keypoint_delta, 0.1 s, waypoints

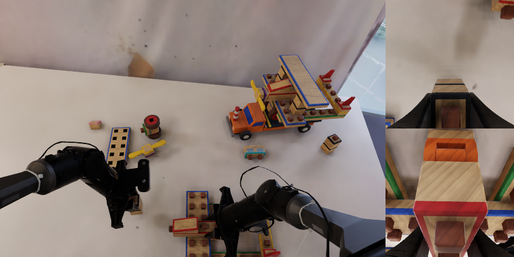R 46 680 199, -54 84 -1, 1 0 -100, 31. L -155 645 255, 25 97 3, 10 0 -100, 31. Camera 733, 0 79 61, 100 0 0

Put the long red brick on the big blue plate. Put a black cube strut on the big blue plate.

R499500501502501505502499491 L507485511497500530503500468
